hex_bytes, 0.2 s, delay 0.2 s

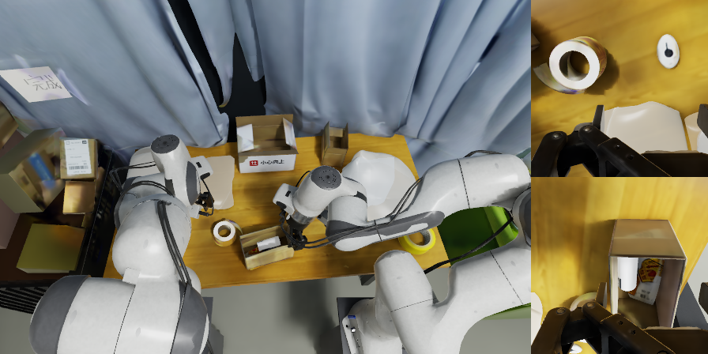R 64 981 369, -23 97 -4, 27 2 -96, 87. L -239 959 457, 1 100 -1, -96 1 26, 87. Camera 1127, 0 86 51, 100 0 0

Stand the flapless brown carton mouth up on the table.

8807266BE7E28F4820000800800800800800800016
